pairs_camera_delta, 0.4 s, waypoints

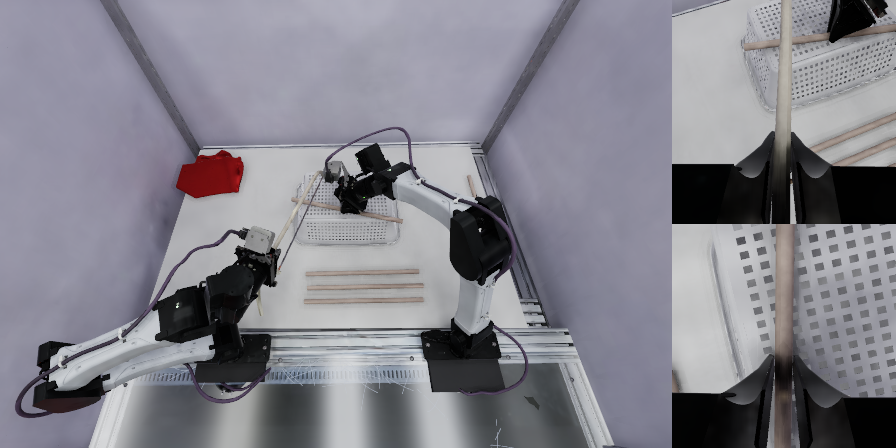R 24 -50 885, -67 22 71, 24 -84 49, 14. L -143 63 684, 33 -65 69, 94 32 -15, 11. Camera 860, -2 -51 -86

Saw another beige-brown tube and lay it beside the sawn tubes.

R: position x=+0 y=-1 z=+0 rotation rx=+0.0 ry=+0.2 rz=+0.3 grip=-14 | L: position x=+4 y=-11 z=-13 rotation rx=+1.9 ry=+3.2 rz=-2.4 grip=-11
